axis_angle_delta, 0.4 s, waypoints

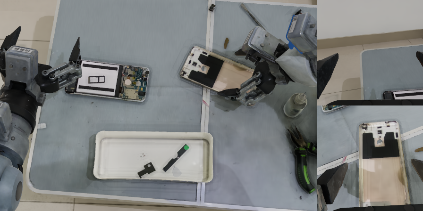R 518 -109 32, 21 58 -79, 93 -37 -2, 88. L 541 207 124, 95 -15 -27, -15 -99 0, 101. Camera 147 19 872, 34 0 -94, 3 -100 1

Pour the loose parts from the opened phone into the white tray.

right position: 0.0 -1.1 2.8; rotation: -0.01 -1.00 -0.05 0.8; gripper: 8.8
